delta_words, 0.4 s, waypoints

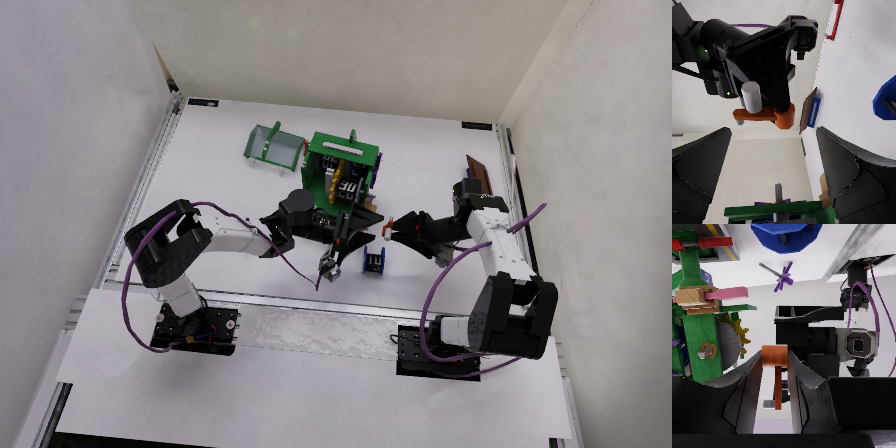R 147 747 372, -75 65 10, -21 -10 -97, 23. L 103 732 370, 97 9 -23, -11 99 -8, 83. Camera 922, 2 88 47, 100 -2 0

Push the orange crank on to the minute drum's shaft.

R right 0 close 22 L right 25 up 6 near 3 tipright 2 open 1
